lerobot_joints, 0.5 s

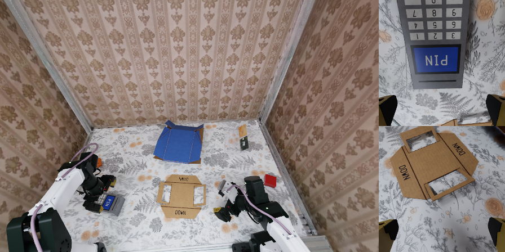R joints 10 41 22 -33 -35 -33, 183 -182 117, 40 64 -65, 82 -57 -5, 94. L joints 7 85 60 -67 6 -66, 237 319 108, -2 -10 -99, 96 -27 1, 94. Camera -89 -35 896, 67 -4 -74, -7 -100 -1
{"right_j1.pos": 9.7, "right_j2.pos": 40.9, "right_j3.pos": 22.4, "right_j4.pos": -33.4, "right_j5.pos": -34.6, "right_j6.pos": -32.6, "right_grip.pos": 100, "left_j1.pos": 7.4, "left_j2.pos": 84.6, "left_j3.pos": 60.1, "left_j4.pos": -67.0, "left_j5.pos": 5.7, "left_j6.pos": -66.4, "left_grip.pos": 100}

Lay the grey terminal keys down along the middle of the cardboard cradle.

{"right_j1.pos": 9.7, "right_j2.pos": 40.2, "right_j3.pos": 20.6, "right_j4.pos": -30.3, "right_j5.pos": -36.0, "right_j6.pos": -34.2, "right_grip.pos": 100, "left_j1.pos": 8.4, "left_j2.pos": 85.3, "left_j3.pos": 56.9, "left_j4.pos": -63.8, "left_j5.pos": 5.7, "left_j6.pos": -66.7, "left_grip.pos": 100}
